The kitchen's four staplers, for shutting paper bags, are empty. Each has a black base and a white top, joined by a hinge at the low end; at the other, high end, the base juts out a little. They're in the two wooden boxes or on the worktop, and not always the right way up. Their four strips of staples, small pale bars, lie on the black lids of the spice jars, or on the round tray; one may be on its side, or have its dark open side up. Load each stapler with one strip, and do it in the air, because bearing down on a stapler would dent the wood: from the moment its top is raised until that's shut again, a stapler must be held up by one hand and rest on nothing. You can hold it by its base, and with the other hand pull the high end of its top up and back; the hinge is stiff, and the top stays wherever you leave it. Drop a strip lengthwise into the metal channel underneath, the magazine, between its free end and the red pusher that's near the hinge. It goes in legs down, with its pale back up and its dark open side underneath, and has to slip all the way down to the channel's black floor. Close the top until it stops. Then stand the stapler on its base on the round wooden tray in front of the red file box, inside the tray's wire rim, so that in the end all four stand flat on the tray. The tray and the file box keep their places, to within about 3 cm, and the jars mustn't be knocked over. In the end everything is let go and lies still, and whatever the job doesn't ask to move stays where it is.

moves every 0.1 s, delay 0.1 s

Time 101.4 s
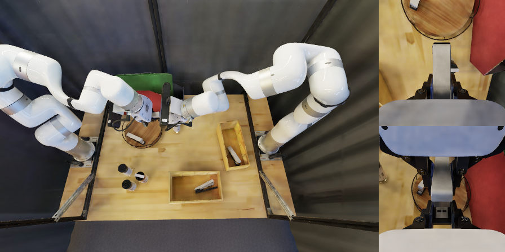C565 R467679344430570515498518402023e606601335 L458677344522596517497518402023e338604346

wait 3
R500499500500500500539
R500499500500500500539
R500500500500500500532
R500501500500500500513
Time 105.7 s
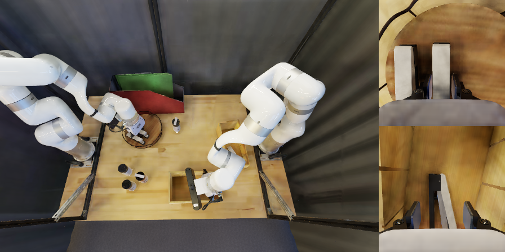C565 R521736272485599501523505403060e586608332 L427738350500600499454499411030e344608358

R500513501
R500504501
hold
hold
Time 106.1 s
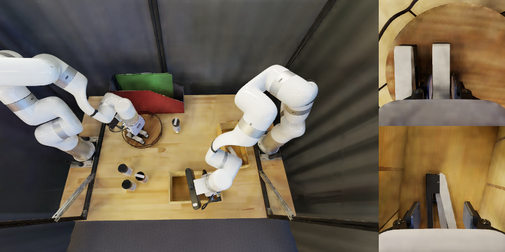C565 R521740273485599501523505403060e582610332 L427738350500600499454499411030e344608358

hold
R500501500
R500503500
R500504500
R500504501
R500503500
R500503500
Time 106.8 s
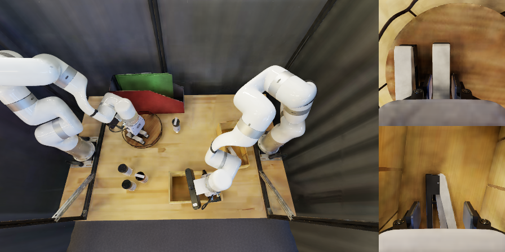C565 R521741273485599501523505403060e582610332 L427738350500600499454499411030e344608358

R500502500
hold
hold
hold
R501501500500500500460 L500490500
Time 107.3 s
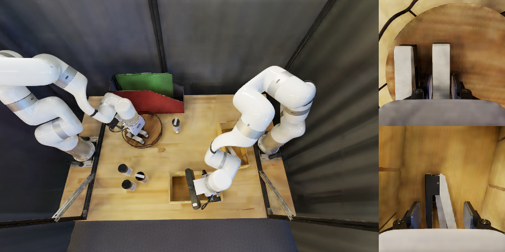C565 R521741273485599501523505403060e581610332 L427738350500600499454499411030e342608358

R501501500500500500460 L500480500
R500500500500500500460 L504468498
R500500500500500500460 L504461497
R500500500500500500460 L506448497
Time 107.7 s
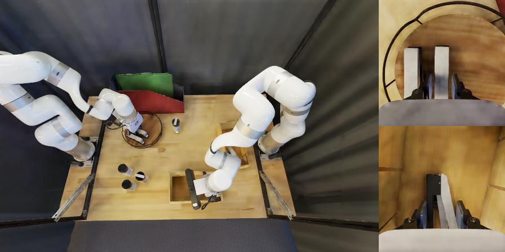C565 R521742273485599501523504403041e581610332 L425727351498600500455499411030e333611359

R500500500500500500460 L506437497
R500497500 L513433494497491495500
R500493500 L517434492494482494500
R500487500 L518444493491477495500
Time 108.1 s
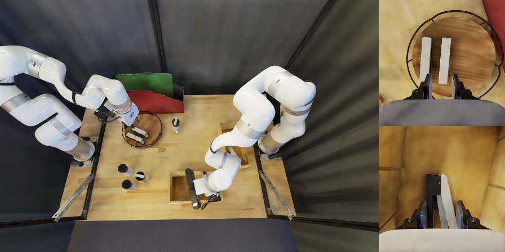C565 R521741273486599501523504403041e583609332 L428702349501600494468495405030e323615360

R499482499 L519454492490472494500
R499471499 L517459493490471495506
R499463498 L516460491489472495506
R498454497 L517459492490471495506
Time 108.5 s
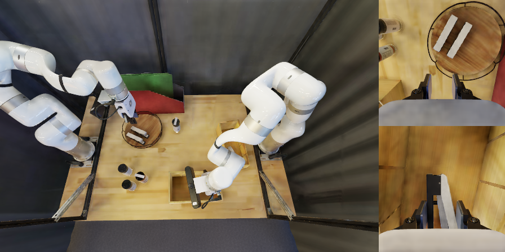C565 R521730273487599501522504403041e592606331 L435683345513597480512479403035e319615358

R499449497 L516459492490472495500
R497446497 L516460491490472495500
R497446497 L516460491490471495500
R492446501502498504490 L515460491490472495505
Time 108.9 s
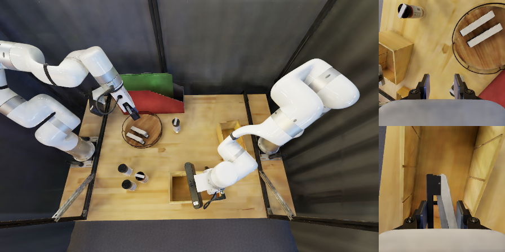C565 R522709273488599501523504403041e610601326 L442666341530592475552462424037e315615354

R487447505503497505490 L515460491490472495505
R475455516506493508490 L514463491491474495505
R464463524510488511490 L513466491492476496500
R457471532513486512490 L510475493494483497500
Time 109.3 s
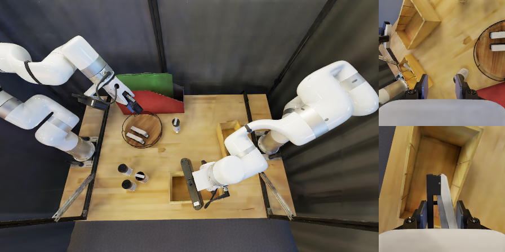C565 R513691280476597509534517408041e619601322 L448650338547585477575448459043e312614348

R452475534515483513490 L507483494496489498500
R452478535515483513490 L503492497498495499500
R453479535514483513490 L501498499
R454479537515483513490
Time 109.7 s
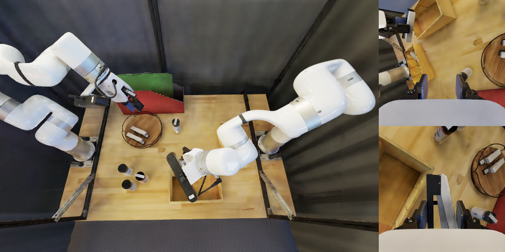C565 R491680294452585521551546428041e616601323 L450646336551584479577445468043e312613345

R454480538515483513490
R454480537515483513490
R454481538515484512490
R457482534513484511490
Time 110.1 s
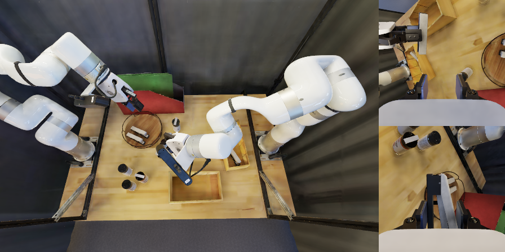C565 R470671310430567524555572458041e610601328 L450646336551584479577445468043e312613345

R459482532512485511490
R470487525508490508490
R479491517504494505490
R489494507503497503490 L504507498
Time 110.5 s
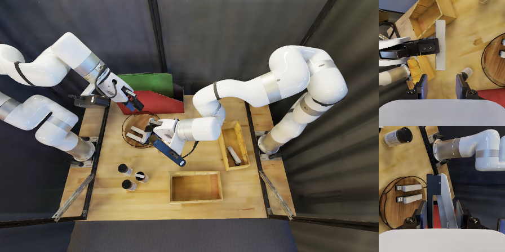C565 R457665321418555519551583479041e603602335 L450646336551584479577445468043e312613346

R497498502 L508514497
L511521495
L512524494
L512526494
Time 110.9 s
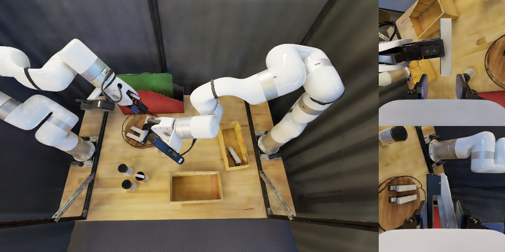C565 R456665322418554519550584479041e602602336 L454652335552583479576444468043e315611346

L512525494
L510521495
L507518496
L504510498500500501460
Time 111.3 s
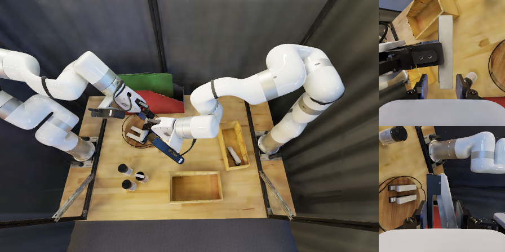C565 R456665321418554519550584479041e602602336 L459661333551583479577444468043e318609345

L500504499500500501460
L500500500500500500470
L501498500500500500480
L501499500500500500480
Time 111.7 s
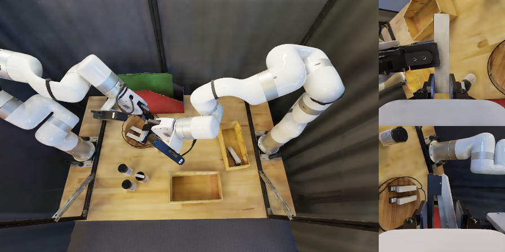C565 R457665321418554519550584480041e602602336 L459662333550584479577446468021e319609345

L501499500500500500480
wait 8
R500500501500500500523
R500500501500500500523
R500500501500500500520
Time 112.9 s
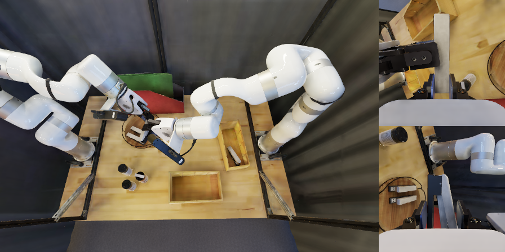C565 R457665321418554519550584480057e602602336 L459662333550584479577446468021e320609345

R500500501500500500506
hold
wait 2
R508494498
R517488496
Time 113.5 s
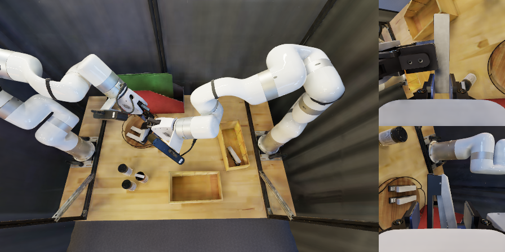C565 R458664321418554519550584479062e606602333 L459662333550584479577446468021e320609345

R531480494500501500500
R541476493499502500500
R529490506491509501500 L498501501504504501490
R514508520481516501500 L496503503507509502490
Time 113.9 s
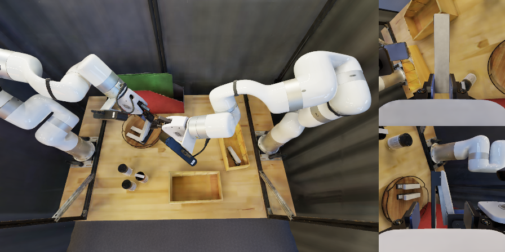C565 R470656318418555519548582469062e617601323 L458662333549585480577447464021e320609346

R504519526478517500500 L495504504510514503490
R498520522479517501500 L494505507513518504490
R496523521479517500500 L493505508514519504490
R496522518479515500500 L493505508514518504490
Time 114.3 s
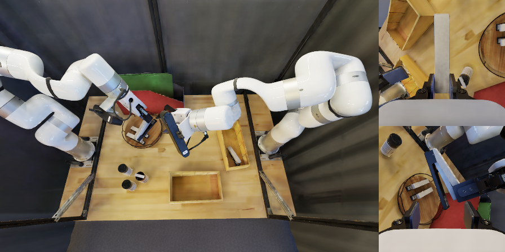C565 R470664329423561521533565432062e616601324 L455665335539591484566461436021e323608346

R495521519479515500496 L493506507514519504490
R495522520479515500500 L493506507514519504490
R496520518480514500500 L493506507514518505490
R496519517482514500500 L493505506514519505490
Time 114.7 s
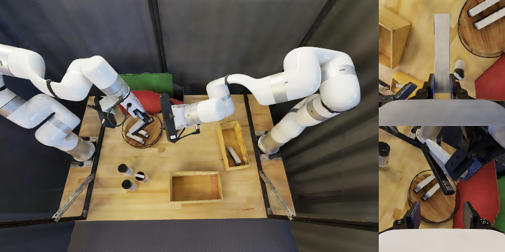C565 R468673338428567518514539409059e611601329 L452667338529595495545482412021e325607347

R497515515485512500500 L493505506514519504490
R497513511487509500500 L493506506514519504490
R498509508491506501500 L493507506514520505490
R499507507494504500500 L493506506514519505490
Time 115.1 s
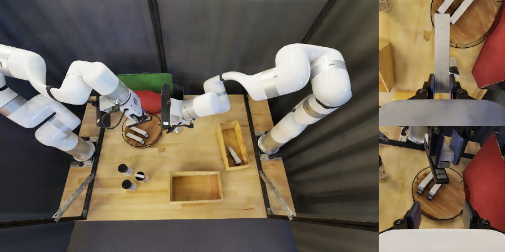C565 R467678343429569515500521402059e607601333 L449670341523597508515505401021e328606347

R500504503497502500500 L508502503511515503490
R500502500 L522498500509512502490
L529496501505505502490
L532495500
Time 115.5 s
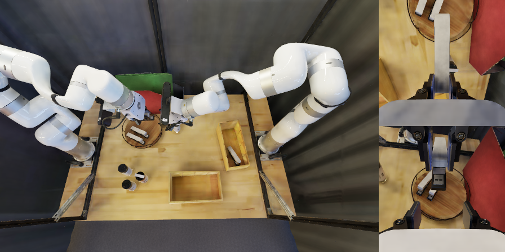C565 R467679344429569515498519402059e606601335 L456669341522596516497517402021e335604344

L529495502
L523496502
R500501500500500500460 L512498502
R500500500500500500460 L503499502
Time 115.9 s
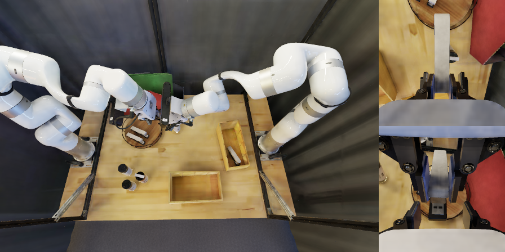C565 R467679344429569515498519402047e606601335 L465667341522596517498518402021e344601339

R500500500500500499460
R500500499500500500472
R500500500500500500479
R500500501500500500479
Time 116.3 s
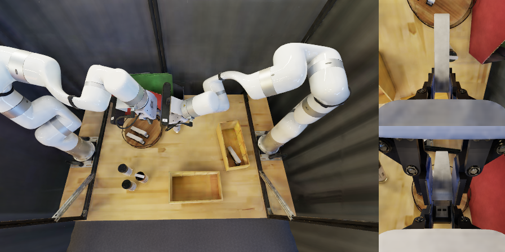C565 R467679344430570514498518402023e606601335 L465667342522596517498518402021e344601339

R500500500500501500479
hold
hold
hold
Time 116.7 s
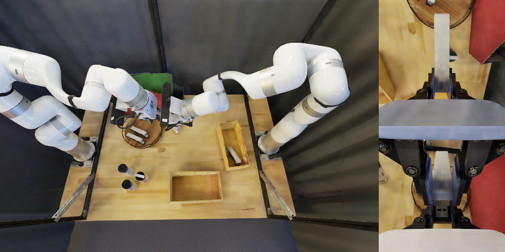C565 R467679344430570515498518402023e606601335 L465667342522596517498518402021e343601340

hold
L494492499500501495508
L489484497500502491500
L481481495499503488500
L478482495499503487500
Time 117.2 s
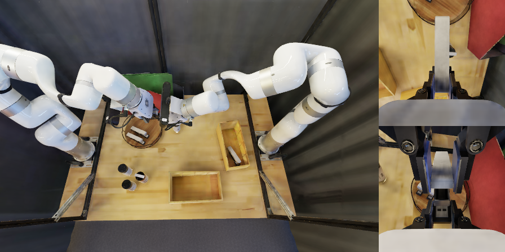C565 R467679344430570515497519402023e606601335 L462662341533593517498519402021e334605345

L474485495499503487500
L473488496499503487500
L470492497499504487500
L470496498499503487500
